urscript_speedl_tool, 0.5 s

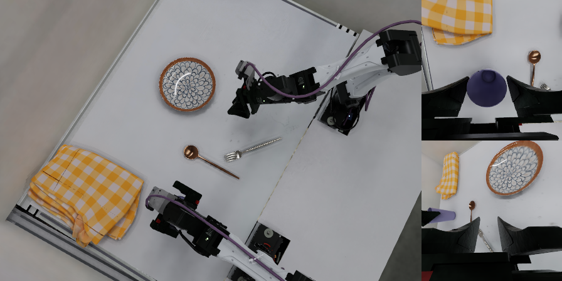R 61 1098 305, -87 49 9, 35 49 80, 42. L -122 1111 -10, -59 73 35, 50 -1 87, 95. Camera 1224, -1 98 17, 100 1 0

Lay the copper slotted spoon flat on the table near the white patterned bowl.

speedl(in_tool([-0.062, -0.068, 0.050, -0.27, -0.38, -0.17]), a=5) # right
rq_move(144) # right
speedl(in_tool([0.006, 0.001, -0.033, 0.00, 0.00, 0.00]), a=5) # left
rq_move(1) # left
